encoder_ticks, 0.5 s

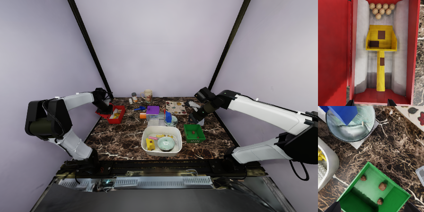R joints 38 74 69 -61 1 0, 232 -220 187, 32 24 -92, 61 -79 1, 72. L joints 4 92 70 -47 -1 1, 362 423 113, 34 4 -94, 4 -100 -2, 37. Camera -170 14 643, 76 -1 -65, -1 -100 0
2486,2884,2830,1354,2054,2044,72,2089,3097,2839,1513,2037,2064,37

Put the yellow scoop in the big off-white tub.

2486,2884,2830,1354,2054,2044,72,2077,3124,2839,1517,2063,2074,36
